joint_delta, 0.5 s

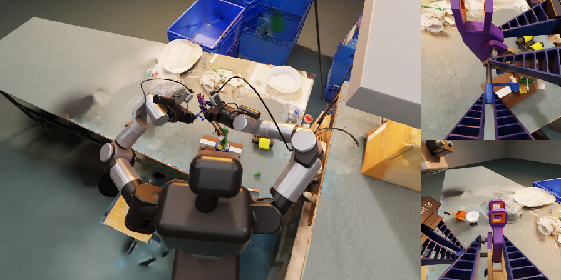R joints -124 -62 111 -108 -167 -12 -138, 525 61 327, 60 75 -28, 78 -62 1, 33. L joints -62 56 -17 -107 77 83 71, 482 97 280, 48 -52 -71, -61 -78 15, 14. Camera -172 -22 1221, 49 3 -87, 8 -100 1

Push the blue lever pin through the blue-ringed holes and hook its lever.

R500500500500500500500467 L489491493514495497503486
